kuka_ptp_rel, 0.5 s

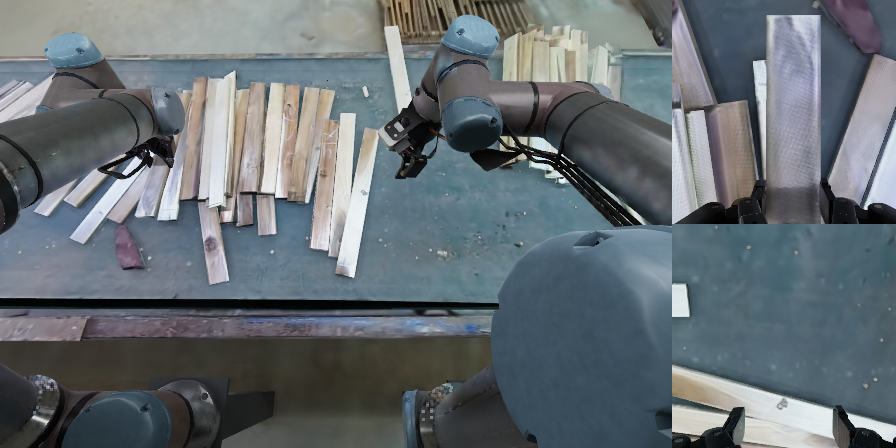R joints 88 -79 108 -118 -78 -96, 525 -131 144, -1 21 -98, -100 -9 0, 72. L joints 91 -69 104 -125 -90 3, 569 450 84, 0 0 -100, 3 100 0, 45. Camera 71 -3 767, 43 1 -90, 1 -100 -1

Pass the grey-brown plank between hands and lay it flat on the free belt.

R: GRIP(72.4)
L: PTP_REL {A1 -14.25, A2 -0.53, A3 -0.68, A4 1.34, A5 0.03, A6 12.74}
L: GRIP(4.8)
